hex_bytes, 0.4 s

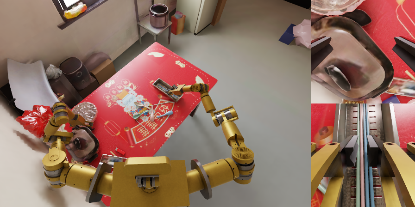R 103 1270 814, -48 77 42, 66 0 75, 15. L -536 1176 424, 0 100 3, 100 0 3, 91. Camera 1300, -1 88 48, 100 1 0

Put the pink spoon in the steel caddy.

9187CE6B48037FE7EACF5800800800800800800000
